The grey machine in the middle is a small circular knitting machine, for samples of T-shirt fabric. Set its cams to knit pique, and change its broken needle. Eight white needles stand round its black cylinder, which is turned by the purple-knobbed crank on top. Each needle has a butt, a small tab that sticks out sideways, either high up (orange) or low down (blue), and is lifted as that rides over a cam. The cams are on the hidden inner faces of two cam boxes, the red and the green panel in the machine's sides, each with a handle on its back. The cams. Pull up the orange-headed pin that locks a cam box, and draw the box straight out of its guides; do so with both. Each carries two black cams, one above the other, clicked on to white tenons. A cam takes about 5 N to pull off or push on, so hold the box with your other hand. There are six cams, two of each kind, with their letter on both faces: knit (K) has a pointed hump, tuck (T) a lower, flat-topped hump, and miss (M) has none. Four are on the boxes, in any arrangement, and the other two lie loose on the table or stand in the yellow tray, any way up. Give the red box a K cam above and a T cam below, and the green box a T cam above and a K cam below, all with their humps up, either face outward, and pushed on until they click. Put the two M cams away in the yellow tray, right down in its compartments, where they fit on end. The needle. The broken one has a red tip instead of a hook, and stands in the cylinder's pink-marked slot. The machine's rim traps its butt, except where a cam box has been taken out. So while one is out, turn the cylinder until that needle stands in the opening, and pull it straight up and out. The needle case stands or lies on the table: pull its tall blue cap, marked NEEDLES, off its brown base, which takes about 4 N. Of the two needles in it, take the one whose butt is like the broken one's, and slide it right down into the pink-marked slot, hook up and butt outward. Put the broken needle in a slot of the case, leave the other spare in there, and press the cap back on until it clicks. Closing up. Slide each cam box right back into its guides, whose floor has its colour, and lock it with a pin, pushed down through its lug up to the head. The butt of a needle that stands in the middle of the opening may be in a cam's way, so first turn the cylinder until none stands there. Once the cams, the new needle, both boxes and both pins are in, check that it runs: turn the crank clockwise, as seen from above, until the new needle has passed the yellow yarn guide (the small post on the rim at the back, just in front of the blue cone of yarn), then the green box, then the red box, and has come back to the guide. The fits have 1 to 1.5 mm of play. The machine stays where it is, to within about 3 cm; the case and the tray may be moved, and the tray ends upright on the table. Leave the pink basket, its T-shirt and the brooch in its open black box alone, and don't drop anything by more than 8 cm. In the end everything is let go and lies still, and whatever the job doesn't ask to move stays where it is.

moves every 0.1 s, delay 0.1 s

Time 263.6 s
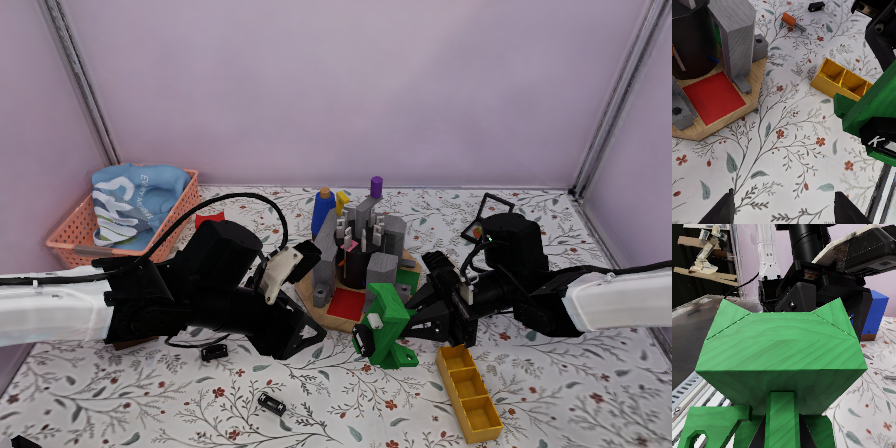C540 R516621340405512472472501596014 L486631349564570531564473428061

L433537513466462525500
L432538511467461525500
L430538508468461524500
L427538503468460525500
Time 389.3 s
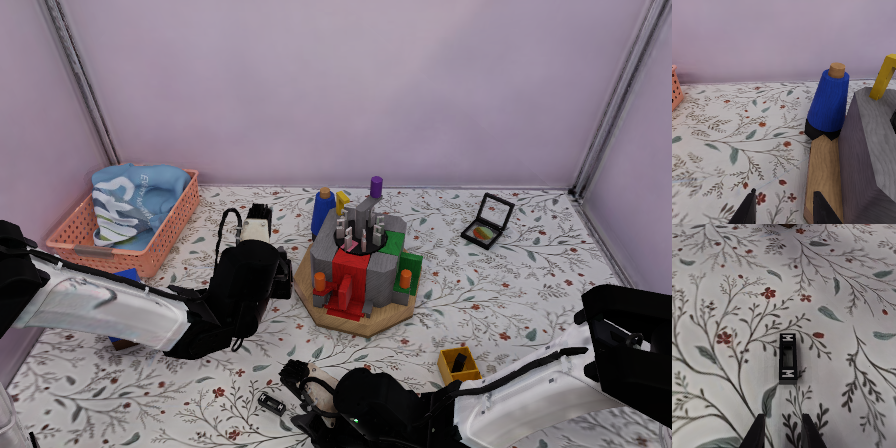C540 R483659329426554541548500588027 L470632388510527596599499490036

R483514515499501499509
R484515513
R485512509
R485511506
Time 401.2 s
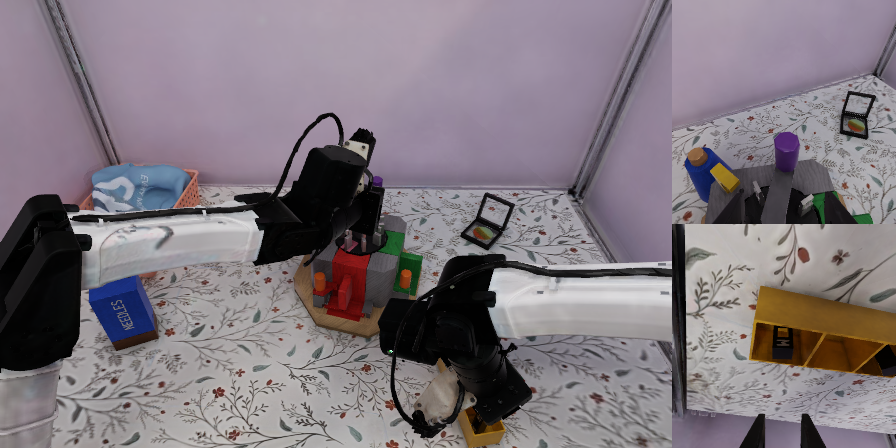C540 R552645326537592514462501592021 L511609398540535585590500457049

L500503500
L500502500
L500502500
hold
hold
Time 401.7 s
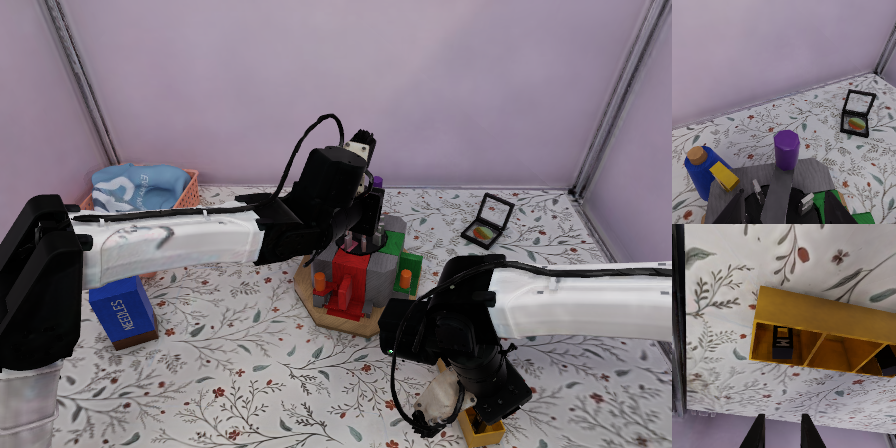C540 R552645326537592514462501592021 L511609398540535585590500457049

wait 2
L506504509500501500500
L511508517
L514510523
L513511524
L511506522
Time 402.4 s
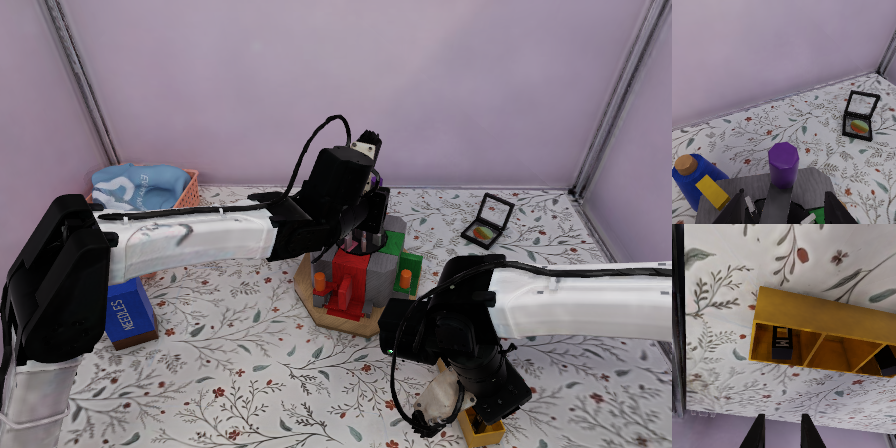C540 R552645327537592514462501592021 L514614404539536585591500458049

L510501521
L507497513
L503497506
L501498500
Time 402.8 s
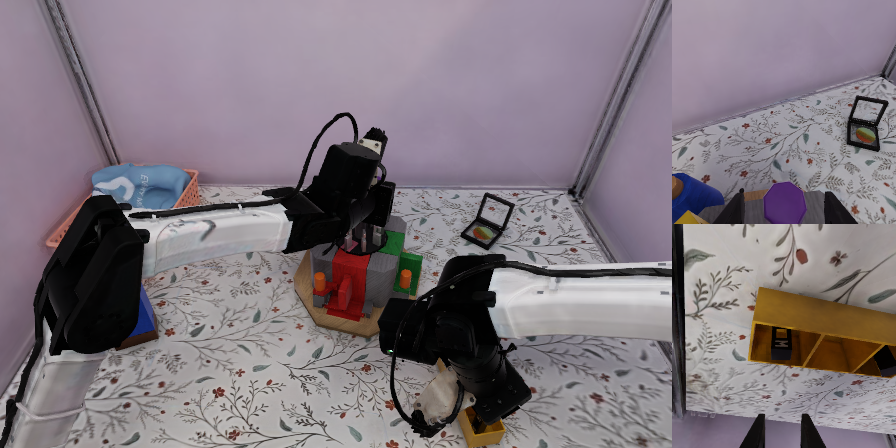C540 R552645327537592514462501592021 L516615409540535585591500458049

L502497498
L501497499
L501497499
L501497499
L501496499
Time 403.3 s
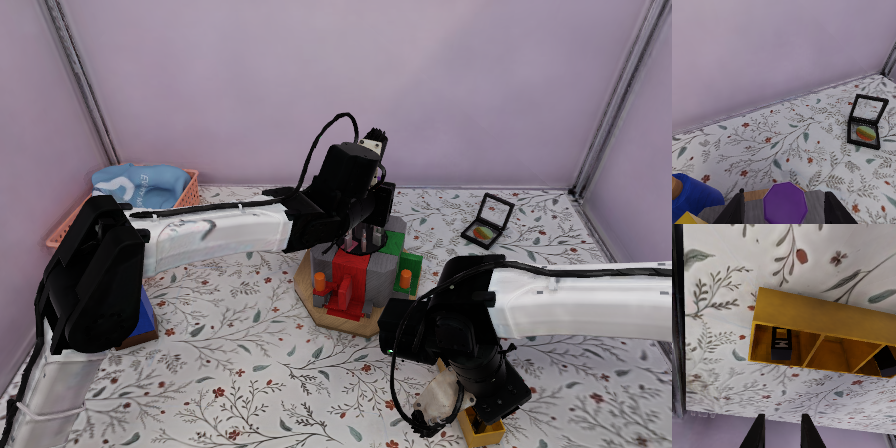C540 R552646327537592514462501592021 L517615409540536584590500457049

L501496499
L501496500
L500497500
hold
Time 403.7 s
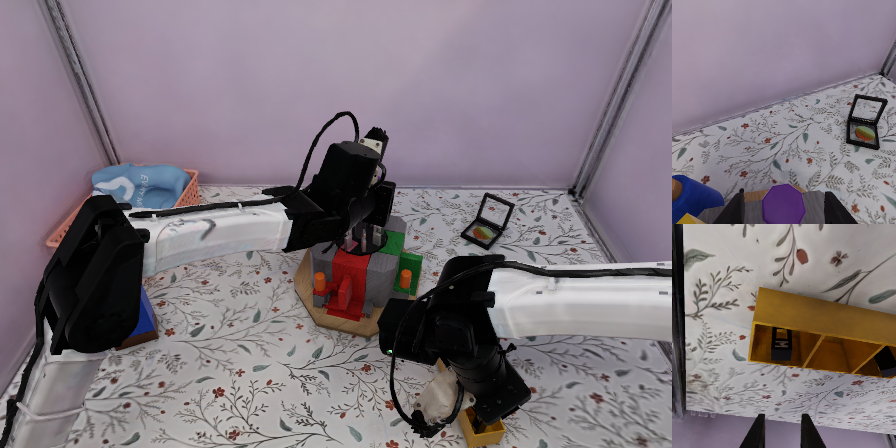C540 R552646327537592514462501592021 L517614409541535584590500457049

hold
hold
L500499499500499500493
L500499499500499500493
L500499499500499500486
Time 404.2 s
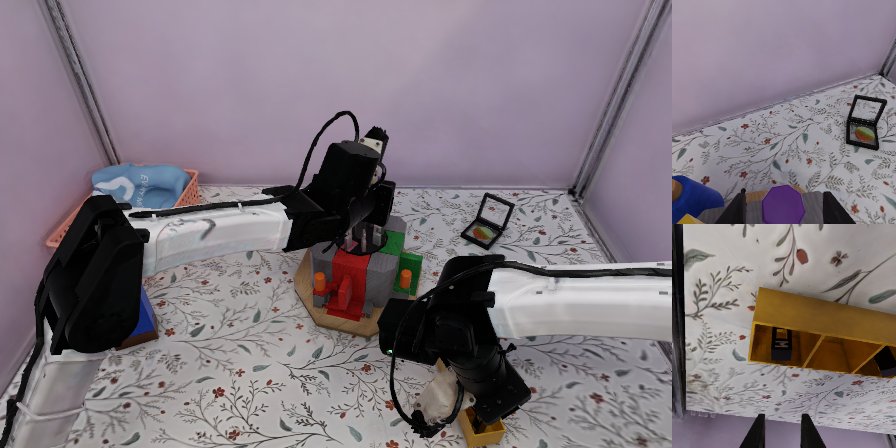C540 R552646327537592514462501592021 L517614409540536584590500457043

L500499500500499499486
L500499500500499499486
L500499500500499499486
L500499500500499499486
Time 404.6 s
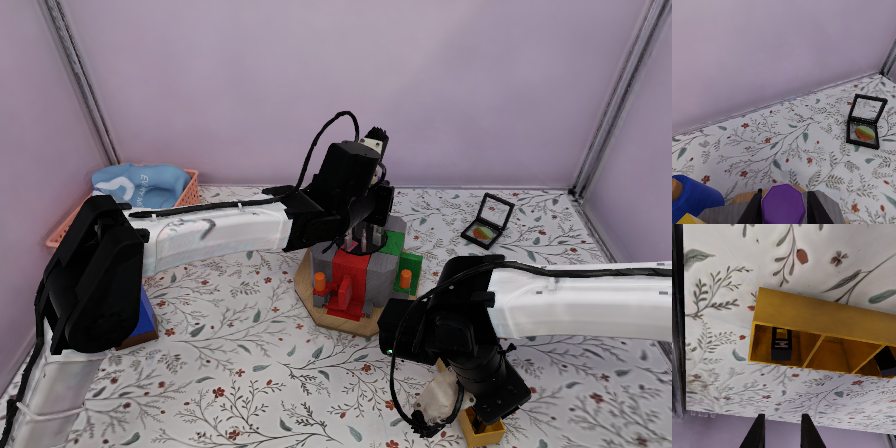C540 R552646327537592514462501592021 L517614409540536584590500457023

L500499500500499499486
L500499500500499499488
L500499500500499499493
L499499500500499499493
